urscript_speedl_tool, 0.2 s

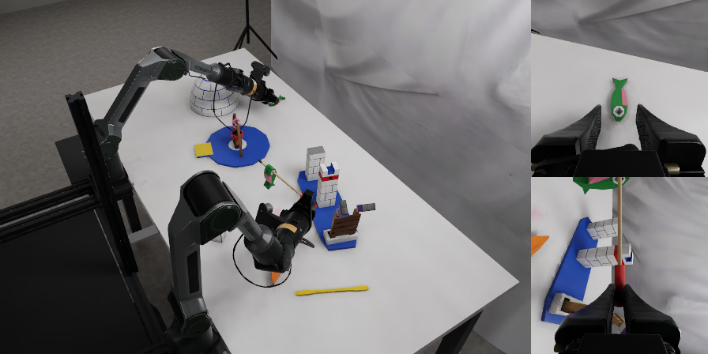R 100 849 799, 40 23 89, 25 -96 14, 11. L 9 965 1432, 51 66 55, 74 -2 -67, 41. Camera 1009, 0 69 73, 100 0 0

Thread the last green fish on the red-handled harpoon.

speedl(in_tool([0.000, 0.000, 0.000, 0.00, 0.00, 0.00]), a=5) # right
rq_move(255) # right
speedl(in_tool([0.001, -0.005, -0.004, 0.01, -0.02, -0.02]), a=5) # left
rq_move(149) # left
